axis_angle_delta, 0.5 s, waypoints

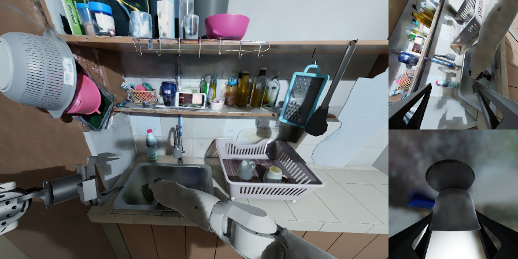R 718 177 45, 55 -25 -80, 44 90 2, 79. L 470 303 422, 72 -64 -27, -47 -17 -87, 89. Base. Camera 145 59 742, 90 0 -44, 1 -100 1

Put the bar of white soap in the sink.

right position: 0.0 0.2 -0.2; rotation: 0.40 0.55 0.73 0.6; gripper: 9.0
left position: 0.1 0.1 0.0; rotation: -0.68 0.04 -0.73 0.1; gripper: 9.0
base: 0.0 0.0 0.1
